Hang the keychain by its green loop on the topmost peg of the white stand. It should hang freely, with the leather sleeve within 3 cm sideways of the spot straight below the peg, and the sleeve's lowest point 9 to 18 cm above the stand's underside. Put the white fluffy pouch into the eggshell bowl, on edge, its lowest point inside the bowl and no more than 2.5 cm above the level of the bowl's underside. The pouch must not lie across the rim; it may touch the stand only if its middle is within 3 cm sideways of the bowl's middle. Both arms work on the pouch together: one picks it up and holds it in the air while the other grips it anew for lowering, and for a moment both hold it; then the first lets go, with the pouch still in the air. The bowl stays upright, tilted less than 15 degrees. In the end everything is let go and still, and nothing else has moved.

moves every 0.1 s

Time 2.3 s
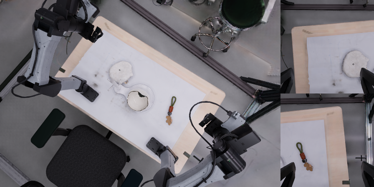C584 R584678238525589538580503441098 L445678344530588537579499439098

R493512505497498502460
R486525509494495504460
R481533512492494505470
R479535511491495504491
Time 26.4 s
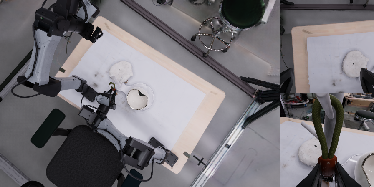C584 R464720278536530588593491465022 L445678344530588537579499439098

hold
hold
hold
hold
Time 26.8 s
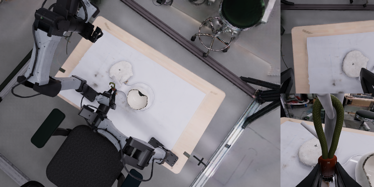C584 R463720278536530588593491465022 L445678344530588537579499439098

R499499501500500500529 L500507497497500497460
R500499500500500500529 L500515494493500495460
R500499500500500500519 L501521490490499492471
L502520489490499490491
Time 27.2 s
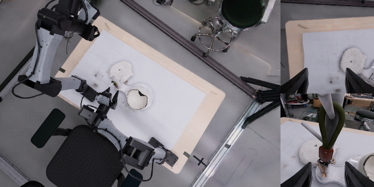C584 R463720278536530588593491465049 L445684342531590530580492441053

R498491488498498500500 L504514488493500489495
R496483475495497499500 L505510489494500489500
R495477467494496499500 L505507490495500490500
R501472468490491498500 L504510490494500489500
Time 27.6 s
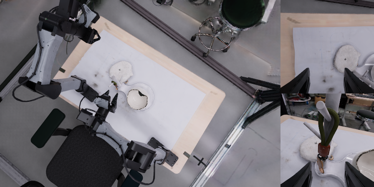C584 R462716272532534588595489470049 L445689339537590523580482443051

R511472474486488496500 L504513488492499488500
R522476483482486494500 L504516487491499488500
R524483489480484492500 L505515486491500487500
R524496495479481490500 L506515486491500487500
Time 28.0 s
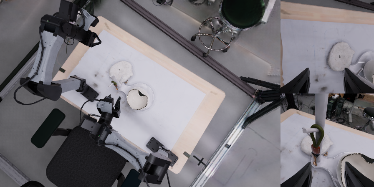C584 R469705267522545586597485483049 L444696336544588515579469448051

R522504497478479488500 L506514486492500487500
R518508501478478489500 L506514485492500487500
R514506504479477491500 L506514485492500486500
R513508507480476493500 L506514485492500486500
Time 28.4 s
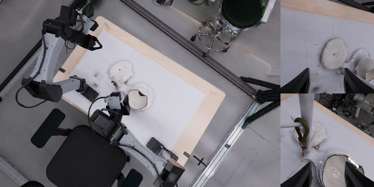C584 R479704268513561579597475504049 L445703332552585507577456454051

R513509508480475494500 L506514486492500486500
R511510510481473495500 L506514486492500486500
R510510512482472496500 L506514486492500486500
R508509514483470497500 L507514485492500486500
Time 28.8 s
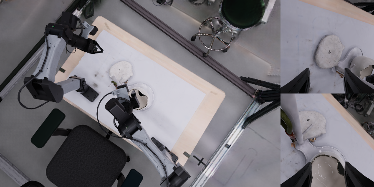C584 R487706273502574568592473527049 L445710329560580500573444461051

R506507516484469499500 L507513485492500486500
R502504520485468501500 L507513485492500486500
R499503523487468502500 L507514486492499486500
R496511526487467502500 L507515486491499485500
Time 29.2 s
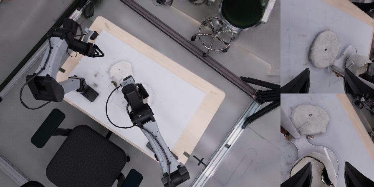C584 R494706281488582556583477551049 L445716324568573494568434468051

R496519527486466501500 L507515485490499485500
R493524529487466502500 L507515485490499485500
R491526530488466503500 L508514485490499486500
R487531527489468504500 L508513485491498486500
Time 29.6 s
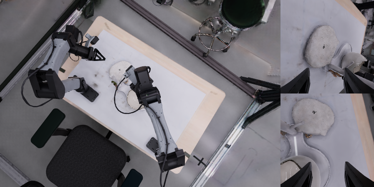C584 R497712292475588541567484573049 L446723320574566488562425476051

R484535525489469504500 L507512485491498486500
R484530517491475504500 L506507488493498488500
R483533514491477504500 L506506489494498488500
R483536512491479504500 L507507489494497489500
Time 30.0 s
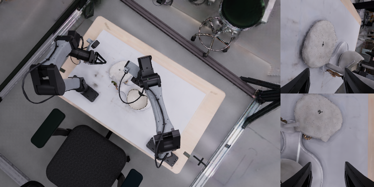C584 R494720300467590528548491587049 L447728317579559485556419482051

R483538514491480504500 L506508488493497489500
R487532507492485503500 L505504491495497491500
R490530501493488503500 L505503494497497492500
R491525499494491504500 L505503494497498492500
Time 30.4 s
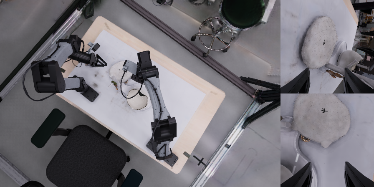C584 R492729303464591519536495593049 L448732315582555484553416486051

R490525502495492504500 L504504494496498493500
R491527503495494504500 L504503494496498493500
R491526502495495504500 L503501495497498494500
R492522502496495504500 L503500495497498494500
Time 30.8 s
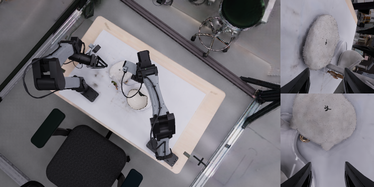C584 R492734303463592515532497595049 L448734314583553484551415488051

R492519503496496504500 L503499495497498494500
R492519503496496504500 L503499494497498494500
R492519503496497504500 L504499494497498494500
R492519502496497504500 L504499494496498494500
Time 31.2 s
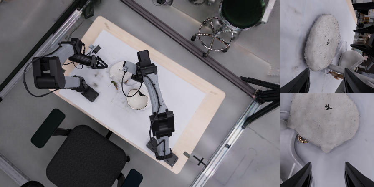C584 R491737304462592513529498596049 L448736314584552484550414488051

R493517502496497504500 L503498495496498495500
R493514501496498504500 L503496495496498495500
R493511501497498504500 L503495495497498495500
R493510500497499504500 L503494495497498495500
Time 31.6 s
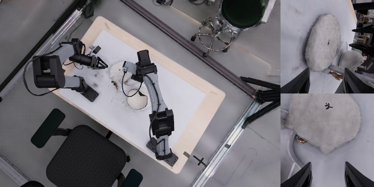C584 R491738304462592513528498596049 L448737314584551484550414488051

R493510500497499504500 L503494495497498495500
R494510500496499504500 L503494495497498495500
R495510500496499503500 L502495495497498496500
R497507499497499502500 L502496496497499498500
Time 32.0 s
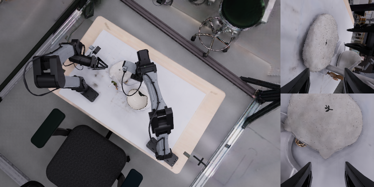C584 R489740305460591511527501596049 L448736313586548485547412490051

R498503498 L501497497
R499499498 L501498498
hold
hold
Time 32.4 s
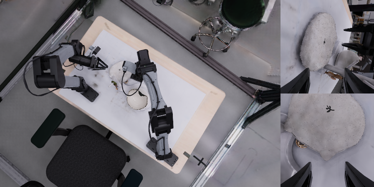C584 R489741305459590510527502596049 L449735312587547484546412491051

hold
hold
hold
hold
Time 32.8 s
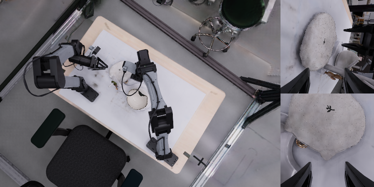C584 R489741305459590510527502596049 L449735312587547485547412492051

R500502500 L500503500
R500505500 L501506500
R499507500 L502509500
R499509500 L503510501
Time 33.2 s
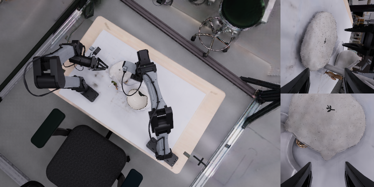C584 R489741305459591510527502596049 L449736312587548484547412493051

R499512499 L503511502
R499513499 L503511503
R499515500 L503511503
R499514500 L503510504
